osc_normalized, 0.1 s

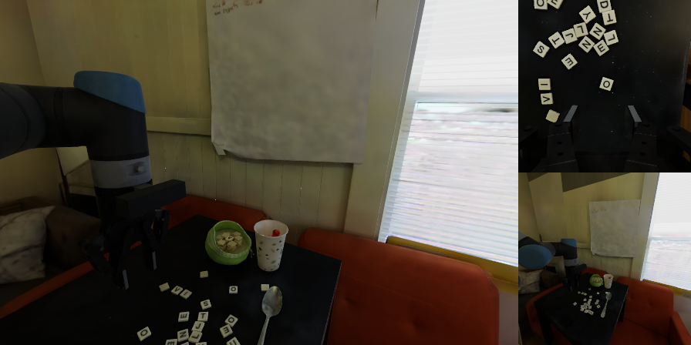R 343 -41 137, 1 -2 -100, -99 -15 0, 41. Camera 203 -382 400, 79 55 -26, 58 -81 4

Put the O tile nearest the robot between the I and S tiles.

[0.001, -0.009, -0.113, -0.001, -0.001, -0.099, 0.17]
